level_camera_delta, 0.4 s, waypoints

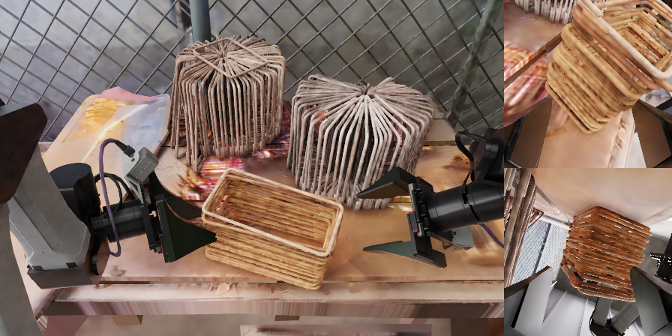R 181 473 379, -67 69 26, -4 32 -95, 86. L -92 492 396, 93 7 36, 36 -36 -86, 87. Camera 559, -1 68 73, 100 2 0

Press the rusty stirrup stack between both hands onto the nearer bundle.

R495502505499496501501 L498492559509485503501
